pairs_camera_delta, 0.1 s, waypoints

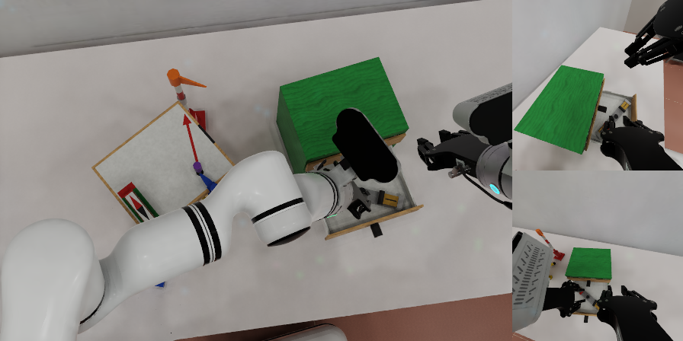R 254 -40 740, -18 -25 95, 94 -34 9, 27. L 157 26 822, 42 -3 91, 54 81 -22, 27. Camera 935, 0 -26 -97

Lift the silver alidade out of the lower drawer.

R: position x=-1 y=-1 z=+0 grip=+1 | L: position x=+4 y=+2 z=+3 rotation rx=+0.1 ry=+0.4 rz=+0.5 grip=-1
